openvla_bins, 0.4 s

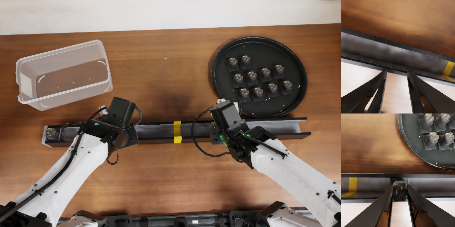R 169 44 747, 3 -13 99, 100 -5 -4, 30. L -153 81 743, -5 13 99, 95 -29 8, 39. Camera 792, -1 -36 -93

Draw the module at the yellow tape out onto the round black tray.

183 125 128 130 129 126 73 128 128 128 128 128 128 106
